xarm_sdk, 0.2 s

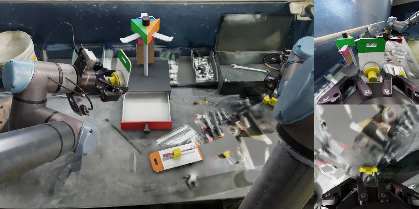R 619 -503 59, 20 -15 -97, 61 79 0, 40. L 547 84 224, 44 -68 -58, -86 -50 -7, 70. Camera 5 3 847, 59 -4 -81, -3 -100 3
right.set_servo_cartesian([619.4, -503.1, 59.5, 179.8, 14.8, 142.0])
right.set_gripper_position(387)
left.set_servo_cartesian([547.4, 83.8, 223.5, -173.1, -54.1, -65.6])
left.set_gripper_position(680)

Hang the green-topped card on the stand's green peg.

left.set_servo_cartesian([602.3, 94.2, 200.2, -175.9, -56.0, -61.5])
left.set_gripper_position(584)
